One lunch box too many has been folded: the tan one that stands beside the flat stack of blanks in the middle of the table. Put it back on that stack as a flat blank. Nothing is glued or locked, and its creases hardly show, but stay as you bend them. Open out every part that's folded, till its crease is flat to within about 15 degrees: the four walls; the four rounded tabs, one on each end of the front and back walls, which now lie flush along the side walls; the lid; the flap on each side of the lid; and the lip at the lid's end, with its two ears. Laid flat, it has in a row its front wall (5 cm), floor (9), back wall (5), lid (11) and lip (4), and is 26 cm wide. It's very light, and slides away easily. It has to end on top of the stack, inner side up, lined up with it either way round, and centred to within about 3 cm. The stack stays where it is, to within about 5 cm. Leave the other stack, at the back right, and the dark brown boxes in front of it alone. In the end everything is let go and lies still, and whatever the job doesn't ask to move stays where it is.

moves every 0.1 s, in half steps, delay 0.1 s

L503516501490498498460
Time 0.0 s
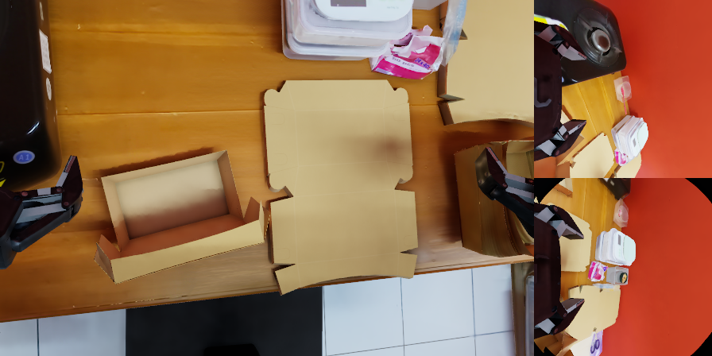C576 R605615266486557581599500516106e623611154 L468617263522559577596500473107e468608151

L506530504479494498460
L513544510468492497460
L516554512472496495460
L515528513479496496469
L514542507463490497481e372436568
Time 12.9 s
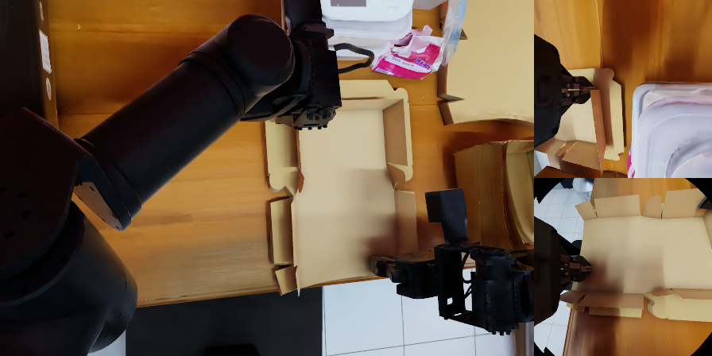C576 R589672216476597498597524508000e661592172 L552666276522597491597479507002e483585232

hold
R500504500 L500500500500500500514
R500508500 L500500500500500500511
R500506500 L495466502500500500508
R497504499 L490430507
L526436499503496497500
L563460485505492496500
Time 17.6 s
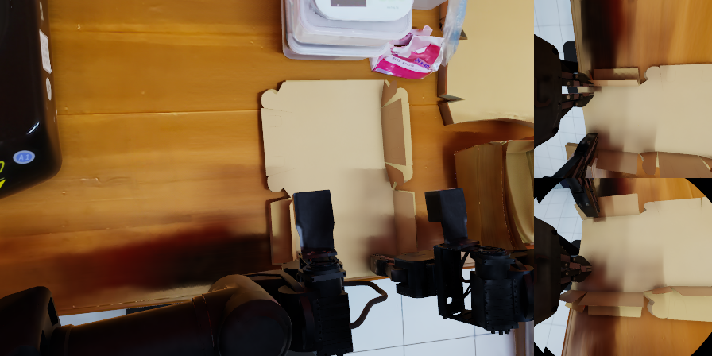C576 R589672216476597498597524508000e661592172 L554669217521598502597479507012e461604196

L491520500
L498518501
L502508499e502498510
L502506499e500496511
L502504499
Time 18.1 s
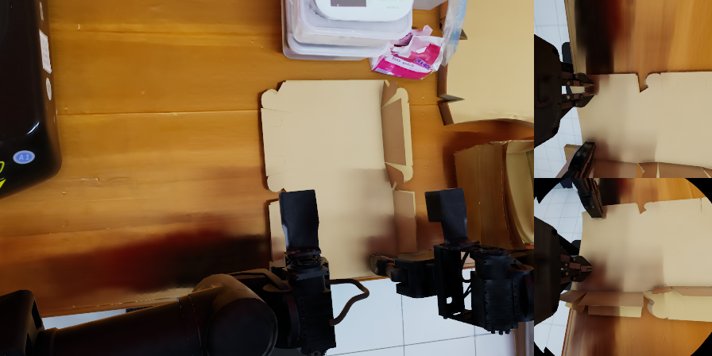C576 R589672216476597498597524508000e661592172 L553671217521598502597479507013e459603196

L502504499
L502504499
L502504499
L502504499
L502504499
R502488499500500496500 L502502499
R504474500501500493500 L502498499
R519470513502500490500
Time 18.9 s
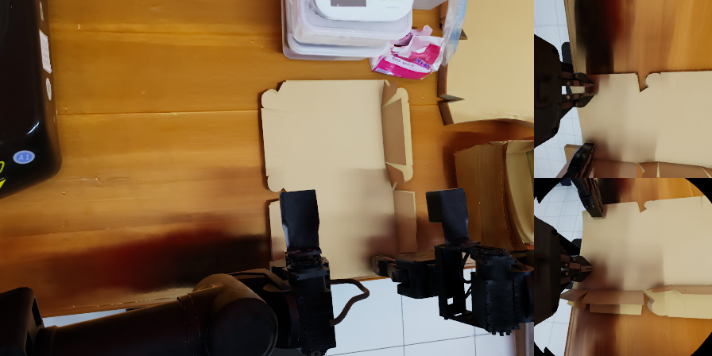C576 R589671216478598498597522508000e661591172 L553671217521598502597479507013e459603196

R538476527501500487500
R556490528503500488500
R566504521504500489500
R553520507500500491500
R533528501499500494500 Le499494513
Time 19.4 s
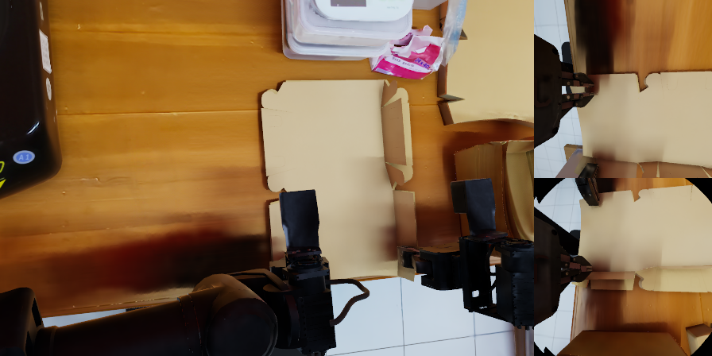C576 R601668221488599500599512508000e665588174 L553671217521598502597479508013e459603197

R514526498 Le498492516
R505520498
R481496517498500496500
R462472539499500492500
R436468577503500492500
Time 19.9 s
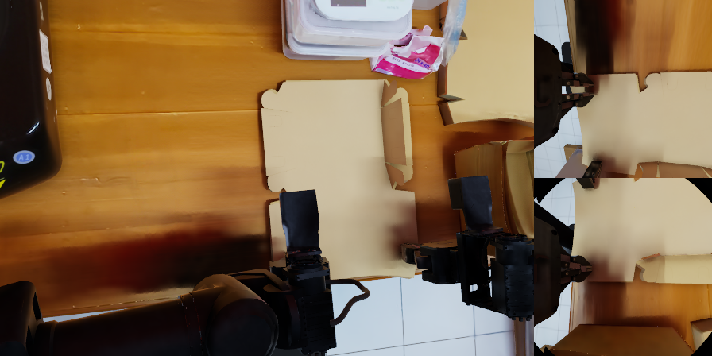C576 R601669223494600498600506508000e661590178 L553671217521598502597479508013e459602198

R424478600504500489500
R430486612505498491500
R442492616504498494500e440512610
R467494618504500494500e457488609 Le499494513
R481494620504498494500 Le499494513
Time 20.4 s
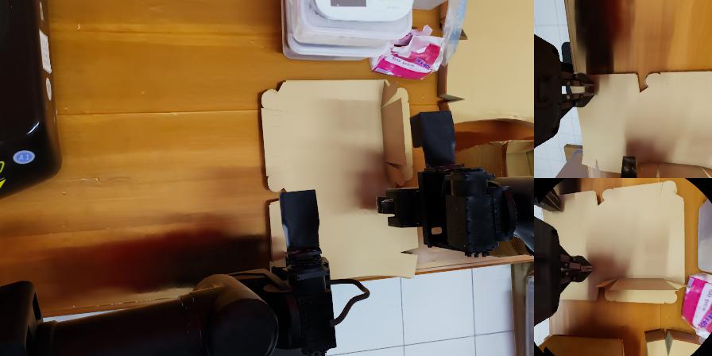C576 R589667244502600499600498508000e648598195 L553671217521598502597479508013e459602198

R525494585
R560496546
R565514519e539466509
R546526510e528474509
R526526504
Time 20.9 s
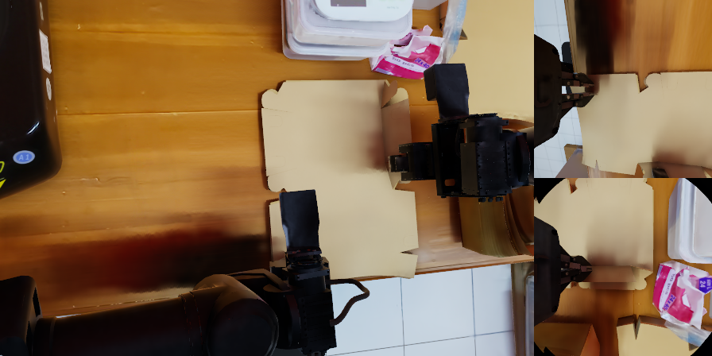C576 R597670258503600500600497509000e648593207 L553671217521598502597479508013e458601200

R512522503
R481496522506500499500
R454470540512500501500 Le499494513
R430464573517498503500 Le499494513
R422472596521498504500
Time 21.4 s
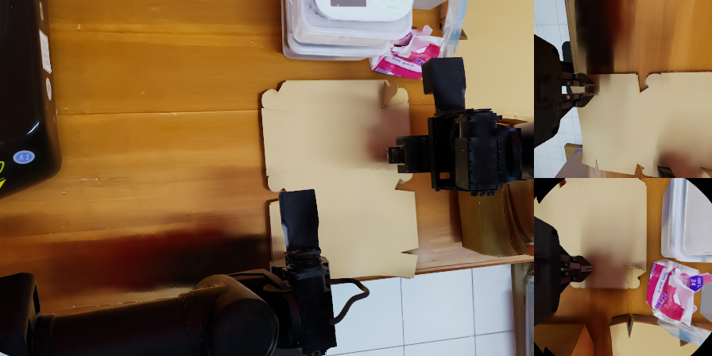C576 R592668266504600507600495508000e645592211 L553671217521598502597478508013e458601201

R443482608519500504500
R466490611516500506500e453476562
R524496583511500506500e493470538
R565496552507498506500
R572514525
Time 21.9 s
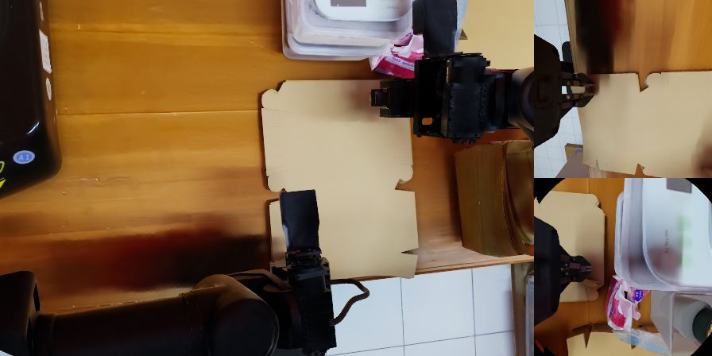C576 R590667287497598519600501509000e638589221 L553671217521598502597478508013e458600202

R552524514
R521526502 Le501494513
R513524499 Le499494513
R504512498
R499504498
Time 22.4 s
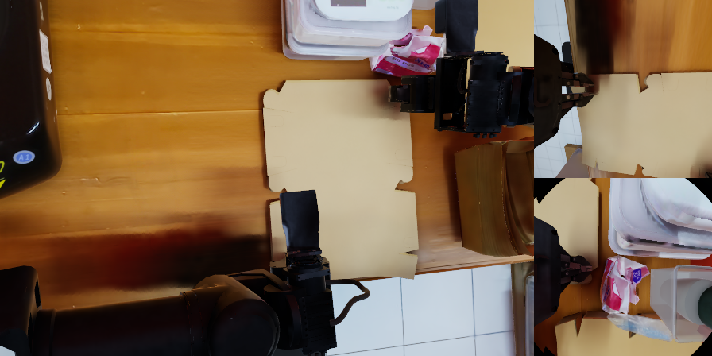C576 R597672289498598520600500508000e641587221 L553671217521598502597479507013e458599203

hold
hold
R497502499
hold
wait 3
R500484496500500500540 L500484500500500500540
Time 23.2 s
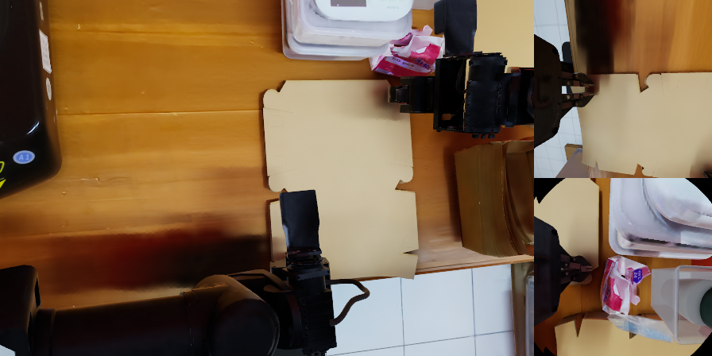C576 R597672289498598519600500508000e642587220 L553671217521598502597479508013e457599203

R499466492500500500540 L500466500500500500540
R502446475500500500540 L495438502505500496540
R504434461501500502540 L486420508510500493540
R504434435501498506540 L472418510518502487540
R505438419499498507540 L464420512525502482540
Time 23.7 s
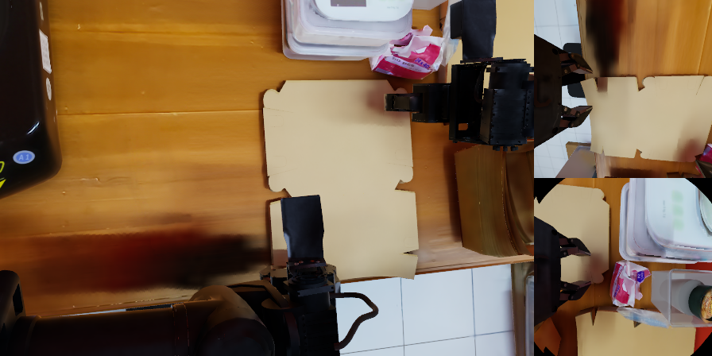C576 R595660282497598519600502509060e647587216 L550659217524597506597476506073e453596202

R506450414496498506538 L464440507520500487526
R504456421498498505525 L472456501515500489513
R505468438500498504512 L487476501508500494500
R506476454500500504500 L496492502
R506488475 L503496503
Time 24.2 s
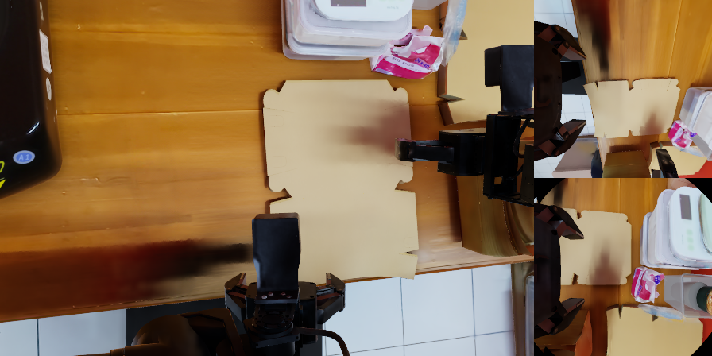C576 R595648263490598517599509510106e659584204 L543648218532593518594467502107e441588197

R505496491 L503496503
R504500498 L503496503
L503496503
hold
R503498501
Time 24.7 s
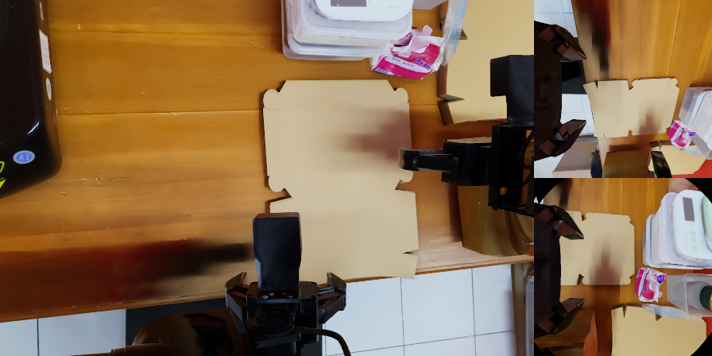C576 R595648262489598517599509510106e661584202 L544647218533593519594466502107e441588197

hold
hold
hold
hold
hold
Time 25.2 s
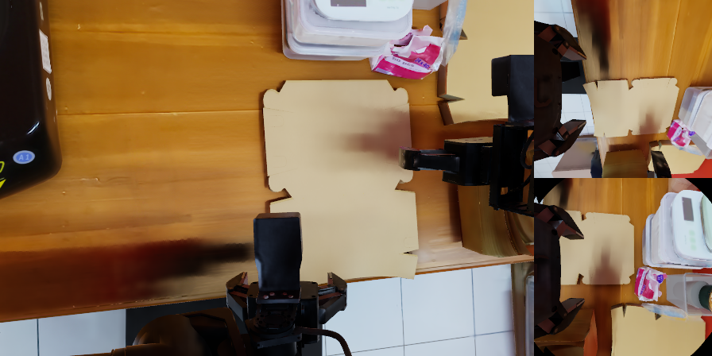C576 R595647262490598517599509509106e661584202 L544647219533593519594466502107e441588197

hold
hold
hold
hold
hold
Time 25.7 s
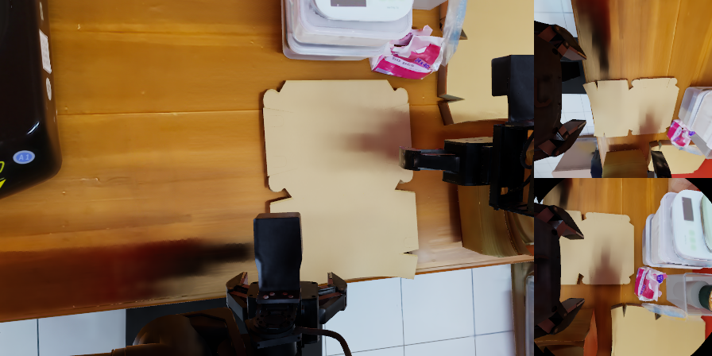C576 R595647262490598517599509509106e661584202 L544647219533593519594466502107e441588197

done
